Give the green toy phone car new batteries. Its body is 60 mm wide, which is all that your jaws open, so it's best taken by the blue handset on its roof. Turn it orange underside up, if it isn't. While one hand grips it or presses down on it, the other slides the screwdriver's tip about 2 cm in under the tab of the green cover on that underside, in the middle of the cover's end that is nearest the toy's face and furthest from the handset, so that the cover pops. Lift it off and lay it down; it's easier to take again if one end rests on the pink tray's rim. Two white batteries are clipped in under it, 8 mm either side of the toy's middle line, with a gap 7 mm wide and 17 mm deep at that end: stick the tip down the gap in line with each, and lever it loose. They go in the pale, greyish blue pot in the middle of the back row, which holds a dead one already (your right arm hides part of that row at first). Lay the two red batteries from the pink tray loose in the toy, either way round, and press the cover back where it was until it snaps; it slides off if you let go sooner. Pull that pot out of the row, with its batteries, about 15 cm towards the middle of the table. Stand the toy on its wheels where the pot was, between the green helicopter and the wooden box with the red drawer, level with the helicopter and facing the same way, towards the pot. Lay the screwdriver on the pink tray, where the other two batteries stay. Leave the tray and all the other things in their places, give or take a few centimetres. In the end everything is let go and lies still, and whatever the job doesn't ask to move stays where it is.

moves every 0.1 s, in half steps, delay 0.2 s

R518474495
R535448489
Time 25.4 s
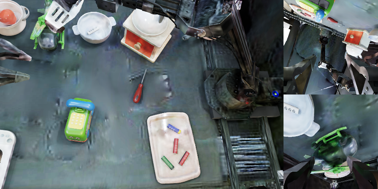C568 R462652365459590513458493410061 L454632315594534507481535592061

R548424482504492500500
R552410476508484501500
R559428464508474497500
R565448457509468493500
R547464467506478496500
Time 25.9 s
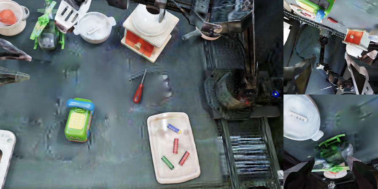C568 R472645361463592511466498406061 L454632315594534507481535592061

R538470473508478497500
R538474477510470497500
R542476471510464495500
R544476471512462495500
R545478467510462495500
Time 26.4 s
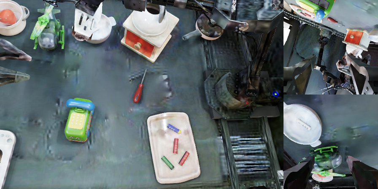C568 R483643354467594509489506401061 L454632315594534507481535592061

R547478465510462495500
R551482466510462495500
R551484464508462495500
R551486464508464495500
R551488464508462495500
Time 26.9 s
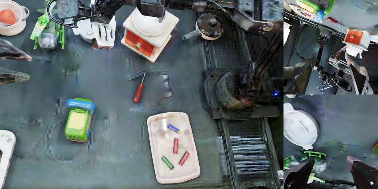C568 R493642347471596507521513403061 L454632315594534507481535592061

R549492466508462495500
R546496469508462495500
R542502471508462495500
R540506473506462494500
R538512473507462492500
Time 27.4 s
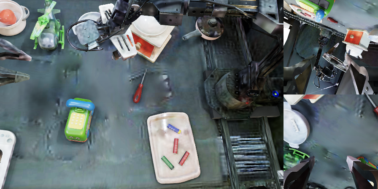C568 R504643339475597505551517416061 L454632315594534507481535592061

R538518473507462490500
R536528473505464488491
R534534474505464488491
R530544480503464486490
R525548484503464484494
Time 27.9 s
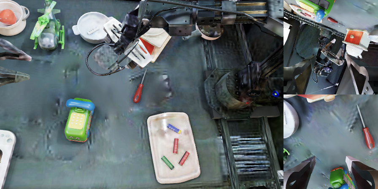C568 R512649334482598503575516436053 L454632315594534507481535592061

R521554486501466484491
R519556487499472482494
R517550491499478484500
R513536493499486490500
R510530495499488492494
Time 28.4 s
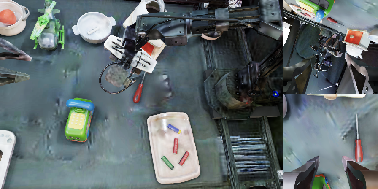C568 R516657331491600502590509458042 L454632315594534507481535592061

R510530495499490492494
R511530493499490490500
R511528493499490490500
R511526493499490492500
R510526495499490492500
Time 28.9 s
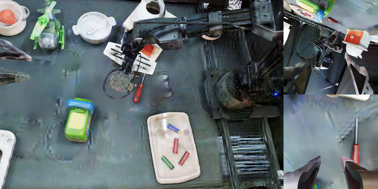C568 R517661330494600501594506466037 L454632315594534507481535592061

R510526495499492492500
R508522497499496492500
R508516497498498494500
R506512498
R506510498
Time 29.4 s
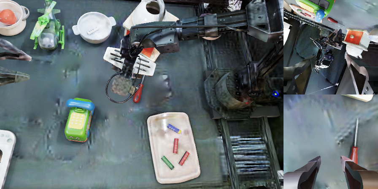C568 R518664330497600501596503471037 L454632315594534507481535592061

R506510498
R506510498
R506508498
R504506500
hold
hold
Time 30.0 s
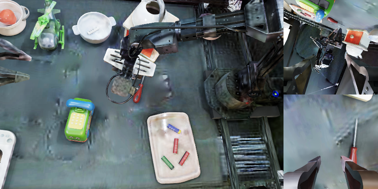C568 R519665330499600501596501471037 L454632315594534507481535592061

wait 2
R521508488500502500500
R542516477500504500500
R555514468500506502500
R553506466500506504500
R536500477500504504500
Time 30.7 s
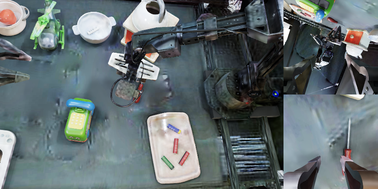C568 R525669327501600500595499469037 L454632315594534507481535592061

R523504484
R517508487
R511514491
R502516494
R500510498
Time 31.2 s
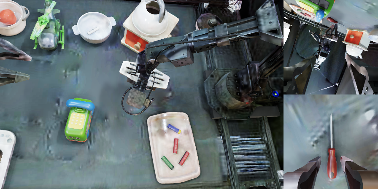C568 R532672323501600500595499468037 L454632315594534507481535592061

R500514498
R500518498
R500520498
R502520498
R502520498
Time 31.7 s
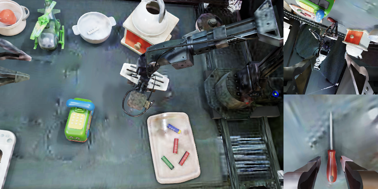C568 R531675323499600500595501468037 L454632315594534507481535592061

R502520498
R502514498
R502510498
R502508498
R502508498
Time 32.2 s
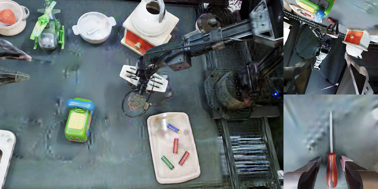C568 R531677323499600500595501468037 L454632315594534507481535592061

R502508498
R502508498
R502508498
R502508498
R502508498
R502508498
R502508498
R502508498
R502508498
R502508498
R502508498
R502508498
R502504498500502500486 L510506495507504515500
R502502498500502500486 L523514490512506529500
R502502498500502500469 L533508486517510535500
R502502498500502500476 L535504487519510536500
R502500498502500500485 L533506488517510535500
R502502498500500500485 L533504488514508533500
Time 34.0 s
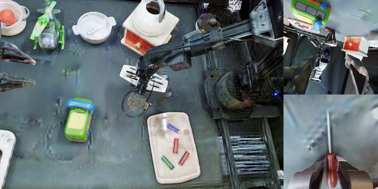C568 R531677323499600500595501468016 L457637313585552507479521596061

R504472498500500500485 L533504488512506533495
R508442497 L533502486514508533495
R523424490500500500490 L533500486512508531500
R535422485500502500490 L531498488510506529500
R535434483 L527494492508506523500
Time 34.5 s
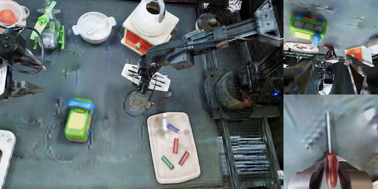C568 R535670322501600500594499467016 L463641310565576509482504598057

R548442482500502500490 L523494492506506521500
R556444480 L525494492506506521500
R556448480500502500490 L525492492506506521500
R556448480 L525492490504508520500
R558446480 L525494492504508522500
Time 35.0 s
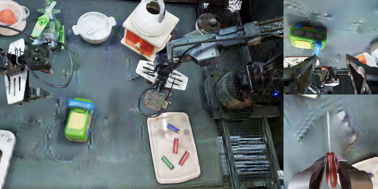C568 R546659318503600500594498466016 L467644309548587510487496599057

R558450480 L525494492502506522500
R558450478500498504490 L525494492502506522495
R556452480500498506490 L525492492500508520495
R552456482500496506490 L523490492501508518500
R537468487 L518488495499504510500
